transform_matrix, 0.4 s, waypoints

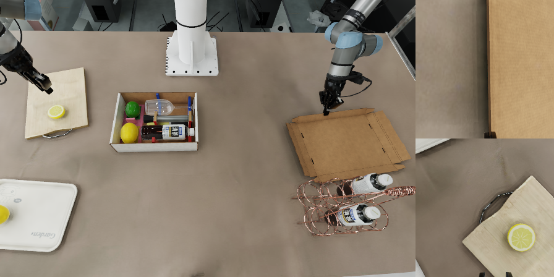R 360 -508 204, 0 0 -100, -51 -86 0, 26. L 381 598 36, 52 6 -85, 85 9 52, 3. Camera 855 -9 799, -43 7 -90, 6 100 5
right matrix: 0.861 -0.508 0.000 0.360 -0.508 -0.861 -0.001 -0.508 0.000 0.001 -1.000 0.204; gripper: 0.026
left matrix: -0.106 0.850 0.515 0.381 0.994 0.087 0.061 0.598 0.007 0.519 -0.855 0.036; gripper: 0.003

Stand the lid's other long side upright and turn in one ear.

right matrix: 0.862 -0.508 0.000 0.360 -0.508 -0.862 -0.001 -0.508 0.001 0.001 -1.000 0.203
left matrix: -0.105 0.947 0.305 0.388 0.994 0.101 0.030 0.597 -0.003 0.306 -0.952 0.048; gripper: 0.000
